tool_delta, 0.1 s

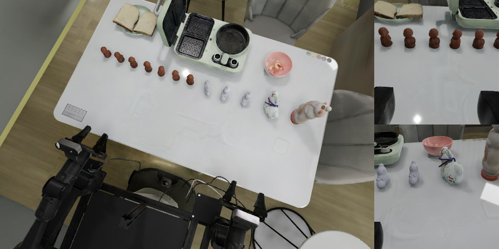R 209 735 -76, 36 25 90, 93 2 -37, 83. L -338 743 128, 35 31 88, 93 0 -37, 56. Camera 944, 0 98 21, 100 0 0

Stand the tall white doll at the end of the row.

R488498504501493497501 L500500500500500500501
